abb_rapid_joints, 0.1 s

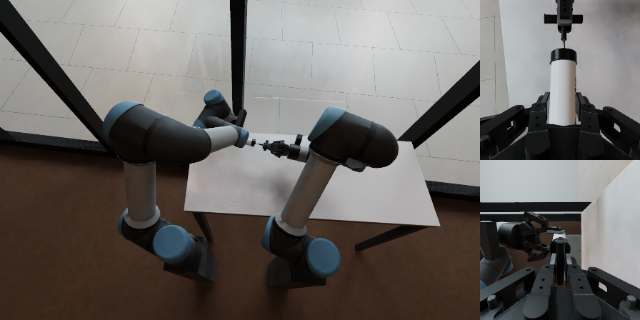R joints -204 -50 113 -67 -13 -86, 518 -67 106, 18 98 -2, -1 -1 -100, 10. L joints -203 -64 112 -143 -114 77, 542 63 114, -7 -42 -91, -98 18 0, 32. Camera -130 21 1144, 47 3 -88, 9 -100 1
T_ROB_R: MoveAbsJ [-203.5,-50.0,112.9,-67.1,-13.3,-85.8], vmax, fine, tool0;
T_ROB_R: g_MoveTo 10.2;
T_ROB_L: MoveAbsJ [-202.5,-64.3,111.6,-143.2,-114.3,76.6], vmax, fine, tool0;
T_ROB_L: g_MoveTo 32.4;

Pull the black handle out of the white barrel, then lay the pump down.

T_ROB_R: MoveAbsJ [-207.9,-50.1,112.7,-65.8,-17.6,-86.9], vmax, fine, tool0;
T_ROB_R: g_MoveTo 0.0;
T_ROB_L: g_MoveTo 0.4;
